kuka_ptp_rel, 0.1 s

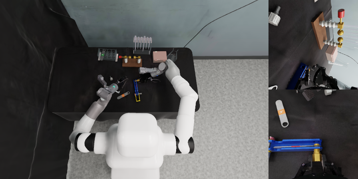R joints 76 18 -116 -38 60 -14 61, 502 -41 23, -11 70 -70, 99 16 0, 21. L joints -9 28 26 -112 -121 -3 48, 471 80 105, 68 -46 -57, 53 -23 81, 30. Camera -6 10 1245, 33 -1 -94, 2 -100 1

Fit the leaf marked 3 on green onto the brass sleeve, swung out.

R: GRIP(0.0)
L: PTP_REL {A1 -2.06, A2 1.42, A3 0.66, A4 1.33, A5 1.44, A6 2.39, A7 -0.08}
L: GRIP(30.1)
